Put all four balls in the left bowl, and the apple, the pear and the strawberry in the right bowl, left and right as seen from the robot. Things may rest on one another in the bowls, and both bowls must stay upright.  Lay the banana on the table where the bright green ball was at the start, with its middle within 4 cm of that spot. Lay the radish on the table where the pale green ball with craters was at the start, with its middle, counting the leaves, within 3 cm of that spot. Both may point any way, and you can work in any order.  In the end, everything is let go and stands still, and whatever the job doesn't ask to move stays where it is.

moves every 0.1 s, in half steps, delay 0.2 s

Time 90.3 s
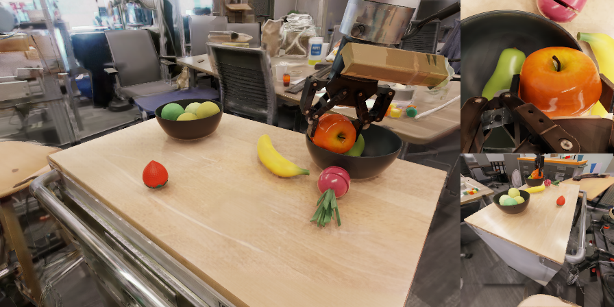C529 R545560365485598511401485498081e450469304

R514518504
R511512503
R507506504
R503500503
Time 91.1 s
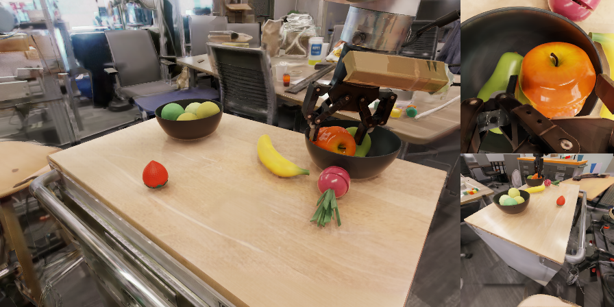C529 R547563366486599510401487497080e451472305

R497500497
R497500497
R497500497
R497500497
R497500497
R495500497
R495500497
R495500497
R495500497
R497500497
R498498499
R498498499
R498496499
R499474488498508499500
R500450477495516497500
R491444453490528493500
R481450433487534491500
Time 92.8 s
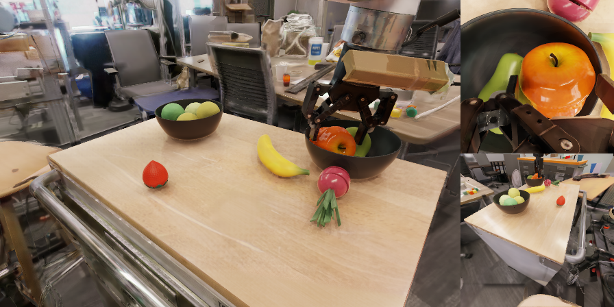C529 R548561365487599510401487501080e450470305

R477468440487528491500
R473482441487526491500
R475494447489524489500
R478500450489522489500
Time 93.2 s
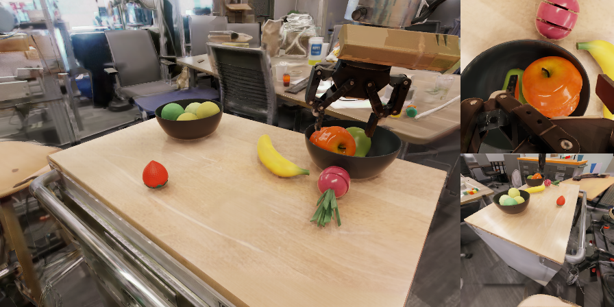C529 R546555357491599507402490517080e446463302

R479500456491518490500
R482498466492512492500
R488496470493510491500
R491494474493510491500
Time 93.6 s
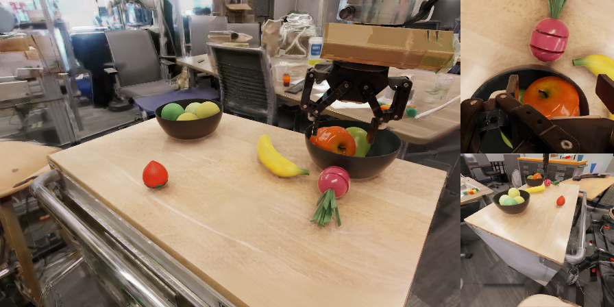C529 R544555350494600504404493528080e441458301

R491496475493510491500
R494496477493508491500
R494496479493508491500
R495494481494506493500
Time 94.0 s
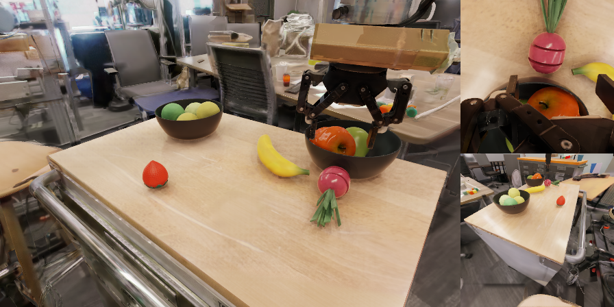C529 R542555347496600503406496534080e439455299

R496494487496504493500
R500494492496502495500
R501496496496500495500
R503496497496498495500
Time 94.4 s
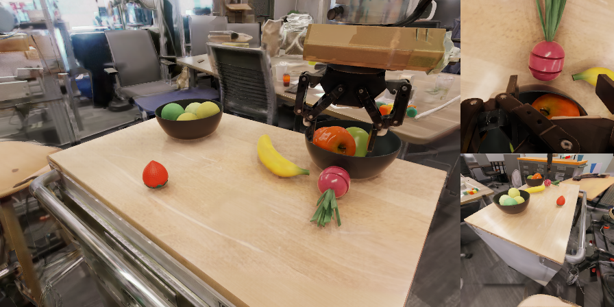C529 R541555345497600502407497537080e438453298

R503496497496498495500
R505496496496498495500
R503496497
R502498499
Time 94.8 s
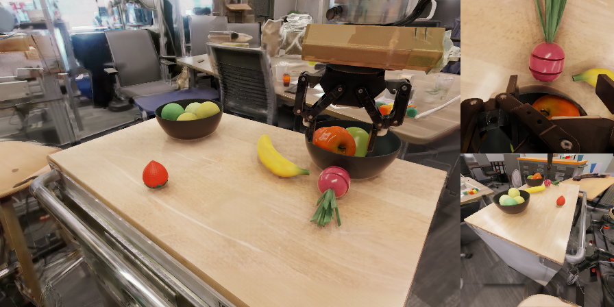C529 R541555345498600502407498537080e437453298

hold
hold
hold
hold
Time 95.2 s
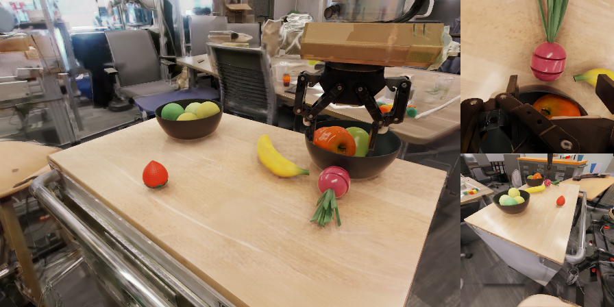C529 R542554345500600501407499536080e437453298

R500522500500506500500
R501542502500512500500
R501564502498512501500
R501580504498510501500
R504584507
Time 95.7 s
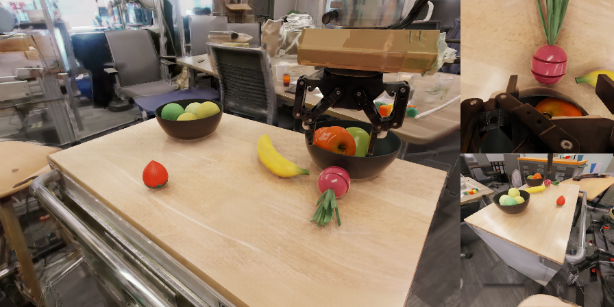C529 R541558344500600500408500540080e437453299

R507582509
R507566510
R508552512
R506538513
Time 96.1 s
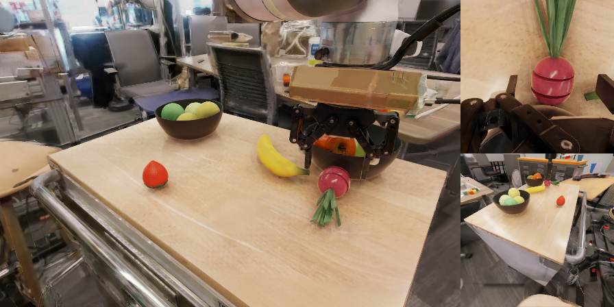C529 R541568343501600498409501542080e439456301

R506528515505502503500
R504520515507502502460
R504516515507502502460
R504514515507502502460
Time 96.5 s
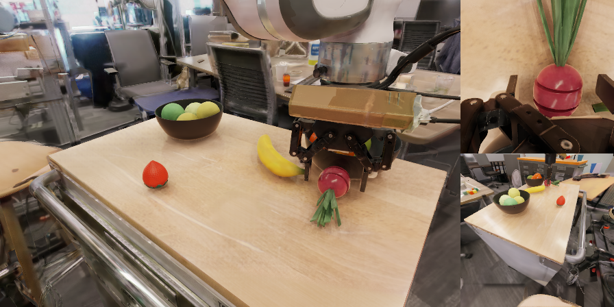C529 R541572343501600497409502542078e440457302

R502512516507502502460
R502512516507502502460
R503512512505500503460
R503512510503500503460
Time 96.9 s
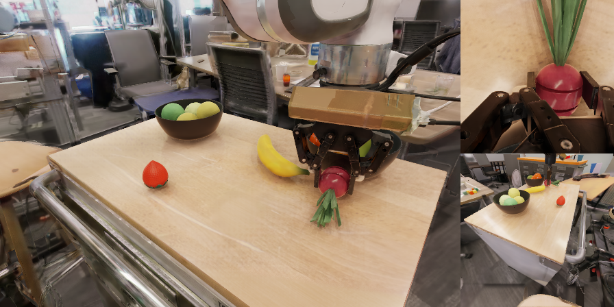C529 R541572344501600498409502542048e440457302

R504512507503498503460
R504512507
R504510505
R502510506
